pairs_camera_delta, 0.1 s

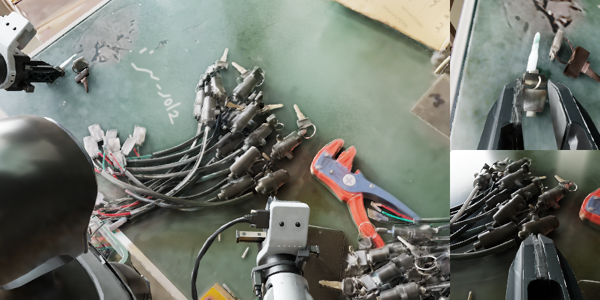R 69 77 732, -3 -67 74, 100 4 8, 0. L -305 -139 897, 55 -11 83, 76 48 -44, 20. Camera 758, 0 -45 -90

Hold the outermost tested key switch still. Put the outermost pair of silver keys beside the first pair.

R: position x=+0 y=+0 z=+0 rotation rx=+0.1 ry=+0.1 rz=-0.1 | L: position x=+0 y=+2 z=-1 rotation rx=-0.3 ry=-0.4 rz=-0.1 grip=-20
